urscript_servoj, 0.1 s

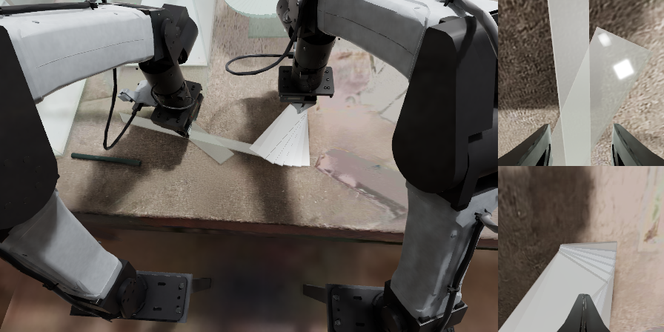R joints 22 125 103 -68 0 21, 390 -72 49, 0 0 -100, 1 -100 0, 0. L joints -11 108 75 -57 0 -87, 338 169 40, 1 0 -100, 97 -23 1, 40. Camera 46 4 525, 39 5 -92, 6 -100 -3
servoj([0.3819, 2.1857, 1.7900, -1.1785, 0.0005, 0.3714]) # right
rq_move(255) # right
servoj([-0.1861, 1.8897, 1.3172, -0.9870, -0.0010, -1.5193]) # left
rq_move(150) # left

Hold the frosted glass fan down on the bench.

servoj([0.3833, 2.1892, 1.7470, -1.1307, 0.0009, 0.3728]) # right
servoj([-0.1864, 1.9025, 1.2852, -0.9532, -0.0019, -1.5167]) # left
rq_move(152) # left
